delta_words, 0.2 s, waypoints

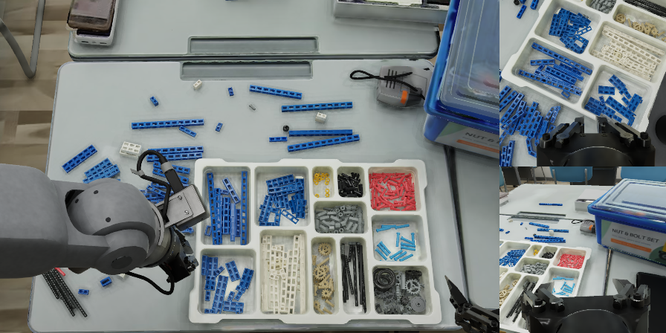R 318 859 193, -23 56 79, 96 2 26, 88. L -88 935 231, 22 97 12, 45 1 -89, 17. Camera 997, 0 93 38, 100 0 0

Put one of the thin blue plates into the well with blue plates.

L left 33 down 10 away 3 tipaway 1 cw 10 tipright 2 open 1
